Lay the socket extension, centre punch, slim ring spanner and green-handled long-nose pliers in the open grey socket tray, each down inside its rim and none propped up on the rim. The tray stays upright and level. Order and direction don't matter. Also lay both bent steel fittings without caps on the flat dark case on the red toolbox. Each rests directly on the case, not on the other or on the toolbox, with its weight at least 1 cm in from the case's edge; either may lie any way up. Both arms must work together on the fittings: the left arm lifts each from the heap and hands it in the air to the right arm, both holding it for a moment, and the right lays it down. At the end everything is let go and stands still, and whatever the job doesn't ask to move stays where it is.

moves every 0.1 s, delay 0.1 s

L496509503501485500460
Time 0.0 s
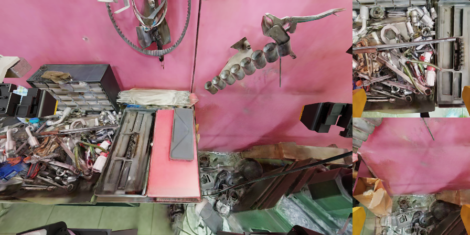C552 R590563308501557582600501498094 L409564310500590543600501499094

L492517505502470499460
L494530503501459498468
L495534501502453498487
L496537499502452498493
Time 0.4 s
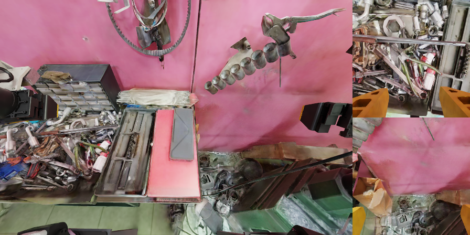C552 R590563308501557582600501498094 L409573310491592539598500522046

L497538499501451498500
L497537500501454499500
L499537501500458500500
L497536505499469500500
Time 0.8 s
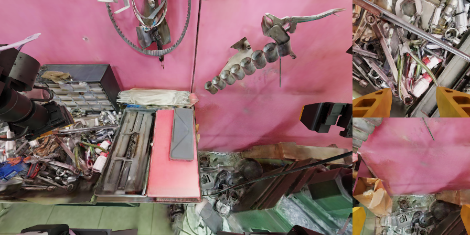C552 R590563308501557582600501498094 L411588309478593528577500563043

L495533508499480501500
L489530506499488501500
L486529504497494502500
L489520501497497502500
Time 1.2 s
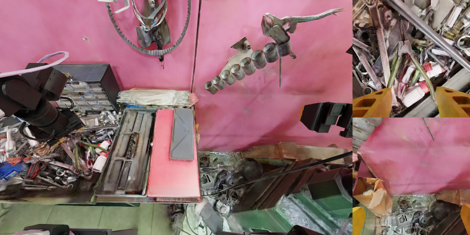C552 R590563308501557582600501498094 L411597311475594522568501573043

L491510500498498502500
L495503499
L495501497
L495502496
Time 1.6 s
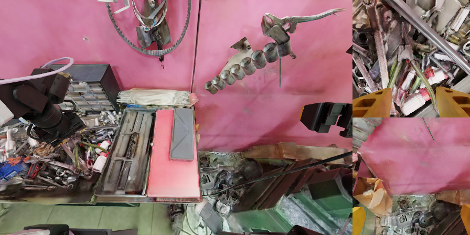C552 R590563308501557582600501498094 L410601312474594522566501575043

L495502495498499502500
L495502494498499502500
L495502494497499502500
L496502494497499502500
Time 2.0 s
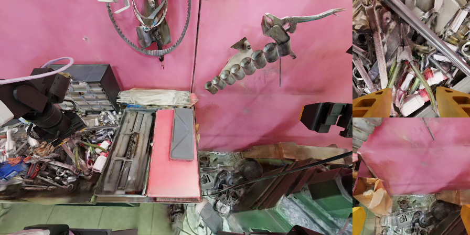C552 R590563308501557582600501498094 L410601312474594522566500575043

L496501494497499502500
L496501494497499502500
L495501494497499502500
L495501494497499502500
L496501494497500502500
L495501494497499502500
L496501494497499502500
L496501494497499502500
L495501494497499502500
L495501494497499502500
L491509498498500502500
L487517503499501502500
L483524504
L484527505
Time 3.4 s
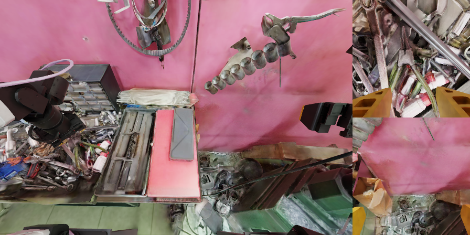C552 R590563308501557582600501498094 L407604313474594522566501575043

L485527506
L487526505499501500500
L490523503
L493520502498501500500
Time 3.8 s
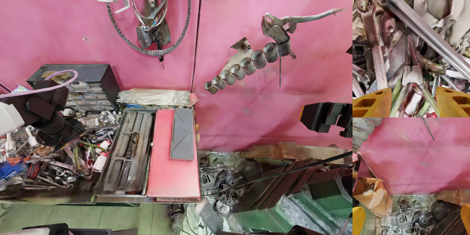C552 R590563308501557582600501498094 L403613314473594521565502576043

L496518501
L497517500
L498518498
L498518497
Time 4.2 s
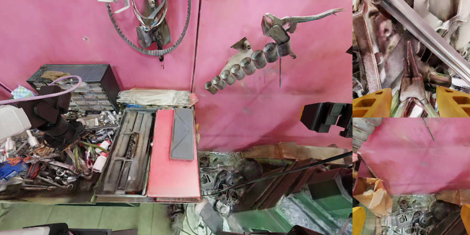C552 R590563308501557582600501498094 L402617315473594521566502575043

L499514497
L499509497
L499506498
L499506498
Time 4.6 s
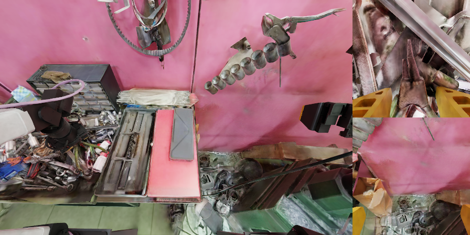C552 R590563308501557582600501498094 L402619315473594521566502575043

L499506498
L499506498
L499506498
L499506498
L499505498
L499505498
L499505498
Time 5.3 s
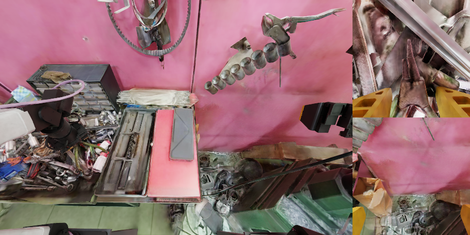C552 R590563308501557582600501498094 L402619315473594521566502575043

L499505498
L499504498
L499504499
hold
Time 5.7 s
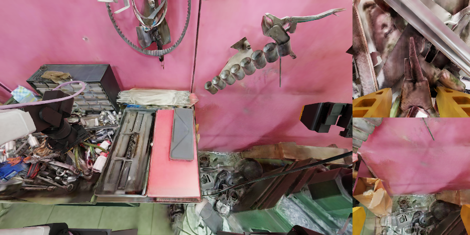C552 R590563308501557582600501498094 L402620314473594520566503575043

hold
L500501501500499499460
L500501501500499499460
L497500497499498501470
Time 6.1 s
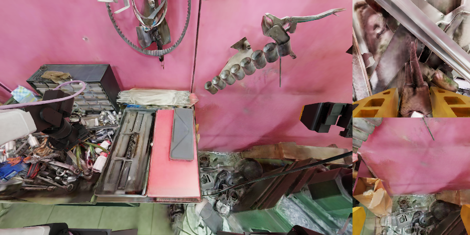C552 R590563308501557582600501498094 L403620315475594522567501574030

L496500496498498501470
L496500496498498501470
L500491492498497502490
L503482488497496502490
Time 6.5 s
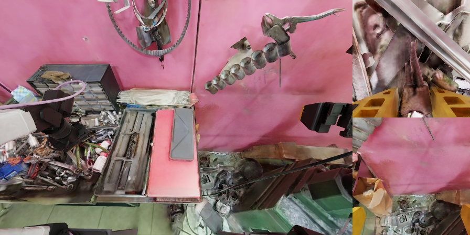C552 R590563308501557582600501498094 L403620315475594522567501574030

L504474483496496502490
L503467480495496503490
L504451479496497504490
L504437478497498504490
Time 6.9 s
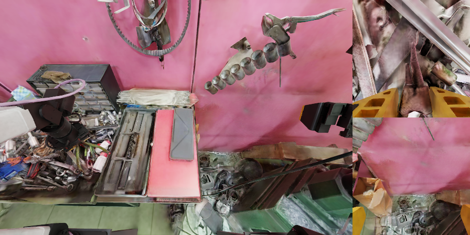C552 R590563308501557582600501498094 L404617312475595516566505575030

L518436494500505501490
L531443507501511498490
L548461520500522496490
L558476528497530495490
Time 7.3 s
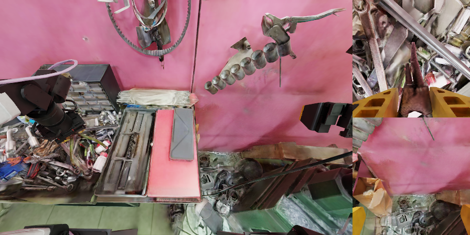C552 R590563308501557582600501498094 L412601317477595522573502568030

L564487532495534495490
L566488534495535494490
L566485534496535494490
L565483533497535494490
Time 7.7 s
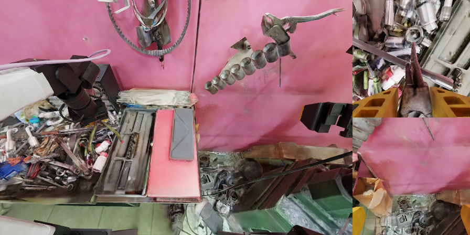C552 R590563308501557582600501498094 L432601331490597522592500539030

L564483534498534494490
L562484534499534494490
L552495534503526495490
L543505534506518495490
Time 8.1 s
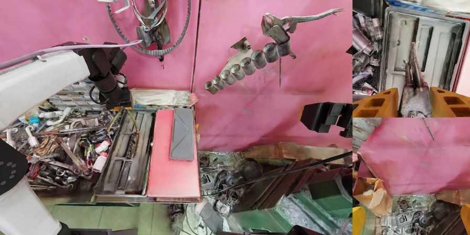C552 R590563308501557582600501498094 L451601346503597523600495508030

L524523520504510497490
L511534513503505498490
L499533505502502499490
L493530501
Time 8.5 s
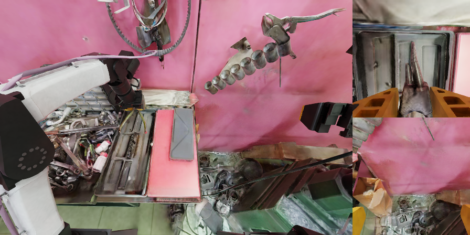C552 R590563308501557582600501498094 L455615349505597522600495500030

L494521503502500498490
L493515505503500498490
L497509505503500498490
L501508503
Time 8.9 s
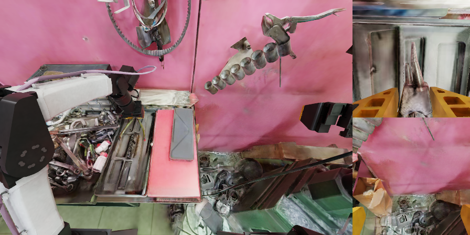C552 R590563308501557582600501498094 L452624349505598521600495501030

L503508502
L504509502
L503509500500501499490
L502510497
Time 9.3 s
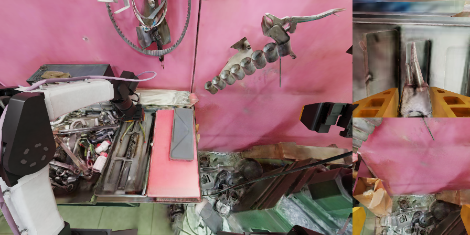C552 R590563308501557582600501498094 L452630349505597522600494501030

L502504497
L502498498
L503496499
L502496498
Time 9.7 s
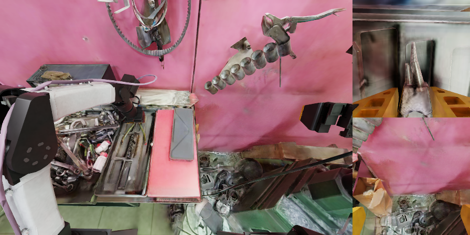C552 R590563308501557582600501498094 L452632349505597522600494501030

L502496498
L502496497
L502496497
L502497497
L502496497
L502496497
L502496497
L502496497
L502496497
L502497497499500500514
L502497497499500500509
L501497498499500500508
L499497497
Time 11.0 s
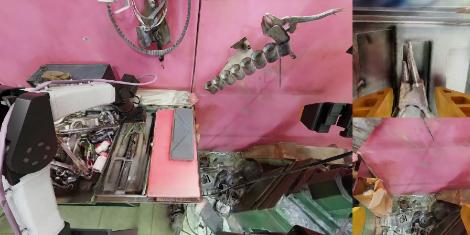C552 R590563308501557582600501498094 L453632349507597522600493500039

L499497497
L499497497
L498497498
L496483491496500502500
L494470484492500503500
L495449484493500503500
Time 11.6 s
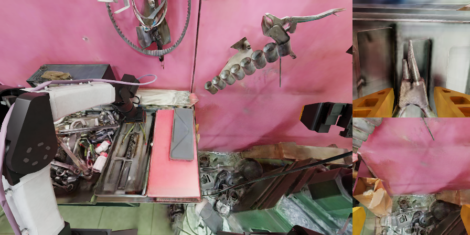C552 R590563308501557582600501498094 L452631346505598518600494501039

L497432490496500502500
L497421497501501501500
L495417501504501500500
L478430496508499499500
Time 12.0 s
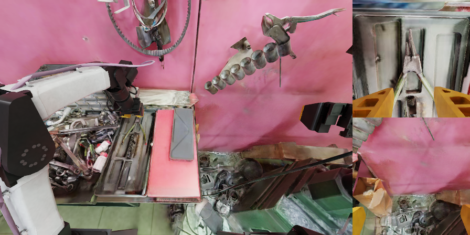C552 R590563308501557582600501498094 L452612348505598517600494500039

L461444490510497499500
L439463479509495499500
L429475476509494500500
L428484474509495500500
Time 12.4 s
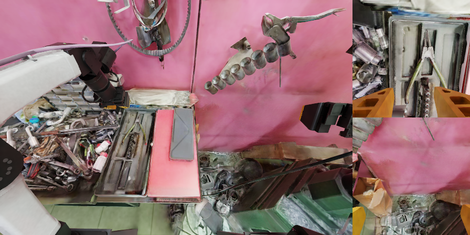C552 R590563308501557582600501498094 L435601342505597524600493506039

L431486475510496500500
L433486477511497500500
L433485477511498500500
L433485478511498500500
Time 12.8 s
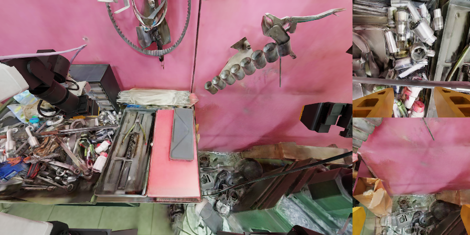C552 R590563308501557582600501498094 L414600332503596528599492515039

L433486478511498500500
L434487477511498500500
L434487477511498500500
L434487477511498501500
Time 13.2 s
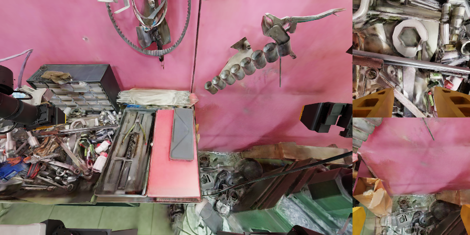C552 R590563308501557582600501498094 L389599322502594534596490525039

L434487478511498501500
L435488479511498502500
L435490481511497502500
L435495485509499503500
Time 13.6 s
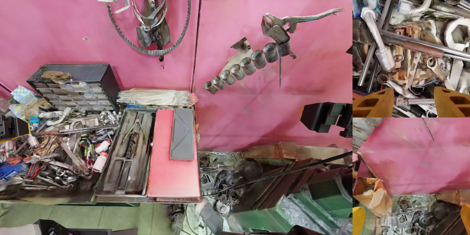C552 R590563308501557582600501498094 L364598309498591541593486535039

L435499487508501503500
L442504493506501504500
L449508498506500504500
L468515508505501503500
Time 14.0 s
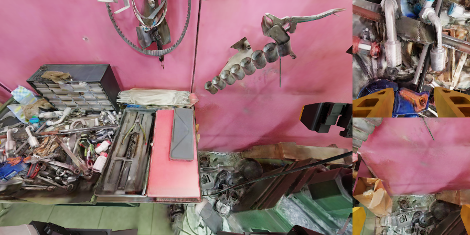C552 R590563308501557582600501498094 L344603302495590544591486540039

L480519515504502501500
L489511516503502501500
L494504513503502501500
L497497510503502502500
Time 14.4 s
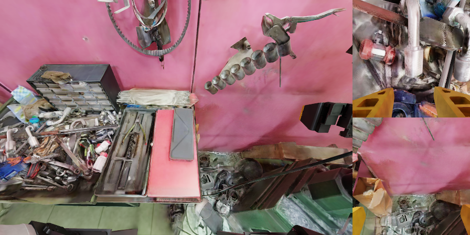C552 R590563308501557582600501498094 L340609304496590544591485540039

L497495509503501502500
L498496508503501501500
L499496507
L500496507
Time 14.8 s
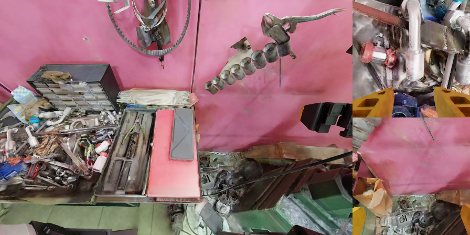C552 R590563308501557582600501498094 L339608304495589545591486539039

L500496507
L500496507
L500496507
L500496507
L499496506
L499497505
L498497503
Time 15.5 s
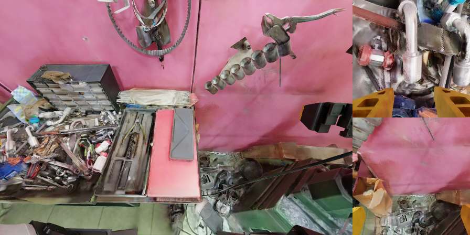C552 R590563308501557582600501498094 L340608305495589546591485538039

L497497502
L497497502
L497497502
L497498502
L497498502
L497497502
L497498502
L498498502
L498498502
L495505507500499502500
L491512511499498503500
L493519514498498502500
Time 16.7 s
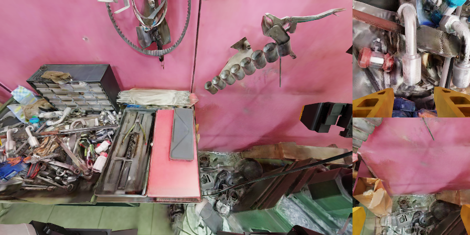C552 R590563308501557582600501498094 L339608307494588547592486537039

L495525512497498500500
L496524507497498500500
L496522503497498500500
L496520500497497501500
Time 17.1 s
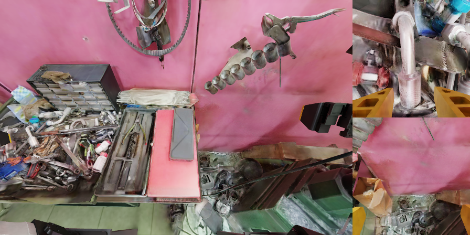C552 R590563308501557582600501498094 L339614311495588547592486536039

L496519499498498501500
L499520498498498499500
L501521498498498498500
L501517498498498498500
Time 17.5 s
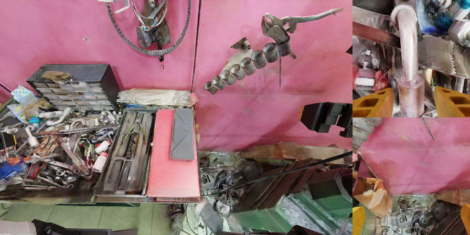C552 R590563308501557582600501498094 L339618312495588546592486537039

L501512498
L500507499
L500505498
L500505498
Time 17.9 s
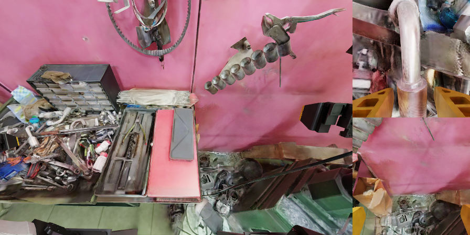C552 R590563308501557582600501498094 L339620312495589546592486537039

L500505498
L500505497
L500505498
L500505498
L500505498
L500505498
L500505498
L500504498
L500503498
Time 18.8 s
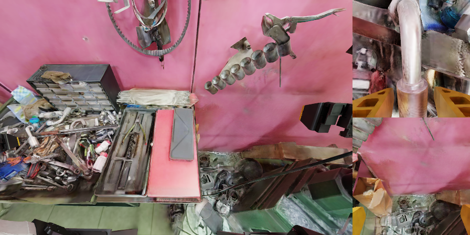C552 R590563308501557582600501498094 L339621312496589546591485538039

L500502498
L500501498
L500501498
hold
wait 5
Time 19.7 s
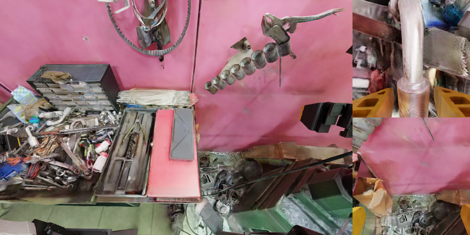C552 R590563308501557582600501498094 L339622311496589545591485538039

hold
R500500500500500500460 L500500500500500500461
R500500500500500500460 L500500500500500500461
R500500500500500500467 L500500500500500500475
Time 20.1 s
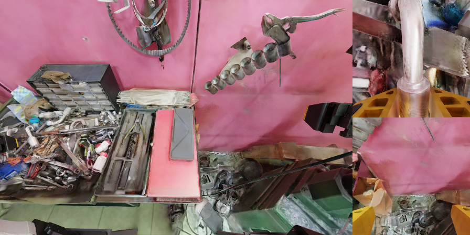C552 R590563308501557582600501498055 L339622311495589545591485538026

R500500500500500500486 L500500500500500500475
R500500500500500500493 L500500500500500500475
hold
hold
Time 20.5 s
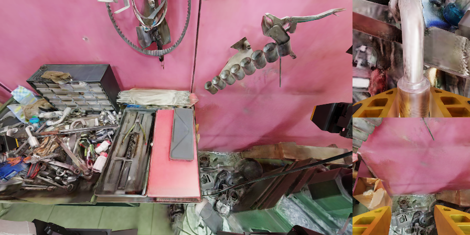C552 R590563308501557582600501498042 L339622311495589545591485538026

hold
R487505501496501507500 L501480499501501500490
R474509503492502514500 L502461499502501501490
R456513506489499519500 L504450499503501500490
R447513507488498522500 L504441500505501501490
R440511509489495524500 L507426500509500504490
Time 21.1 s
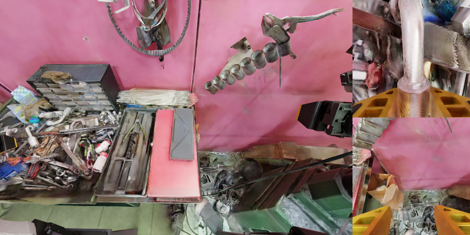C552 R577566310488563577599515503042 L341618310500591542590482539026

R437509511490493525500 L511414500513499505490
R436506511491493526500 L529412501514500504490
R434504512491492526500 L543415502514501502490
R434506512490492526500 L560430506512506495490
